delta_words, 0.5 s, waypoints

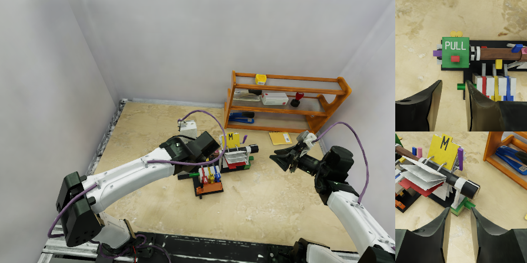R 307 621 381, -69 18 70, 71 0 70, 27. L -29 631 366, -11 70 70, 99 0 16, 31. Camera 819, 1 79 62, 100 -2 0

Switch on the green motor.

R tipaway 0 open 1 L left 1 down 23 away 25 tipright 1 open 1
